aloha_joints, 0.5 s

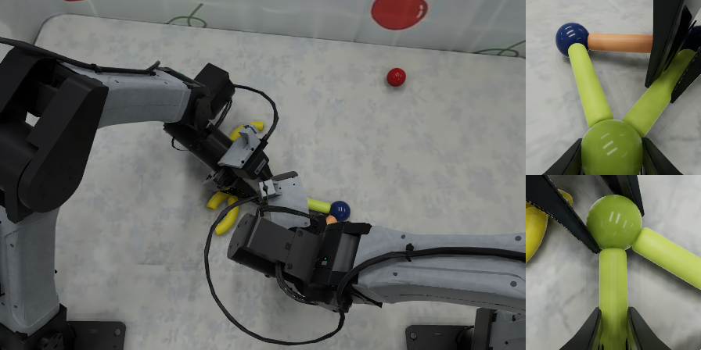R joints 72 92 45 -21 27 48, 174 -25 34, 53 18 -83, 31 -95 0, 17. L joints -30 125 74 -43 62 93, 239 0 29, -47 -75 -47, -85 52 2, 34. Camera -20 -1 678, 41 1 -91, 1 -100 -1
[-0.526, 2.178, 1.295, -0.758, 1.079, 1.630, 0.35, 1.251, 1.605, 0.785, -0.362, 0.467, 0.844, 0.17]

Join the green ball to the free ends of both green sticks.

[-0.523, 2.197, 1.316, -0.758, 1.081, 1.651, 0.24, 1.253, 1.608, 0.791, -0.384, 0.471, 0.850, 0.01]
